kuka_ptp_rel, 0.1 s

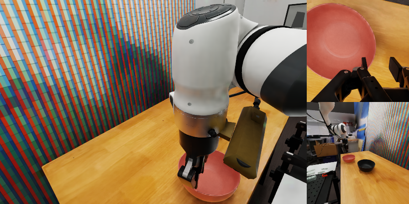R joints 32 23 23 -121 -24 138 57, 335 452 117, 6 -9 -99, -28 96 -11, 42. Camera 177 685 454, 71 -55 -44, -64 -76 -8

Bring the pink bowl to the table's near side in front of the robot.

PTP_REL {A1 -0.16, A2 -0.02, A3 0.05, A4 -0.05, A5 0.10, A6 0.07, A7 -0.24}
GRIP(41.7)
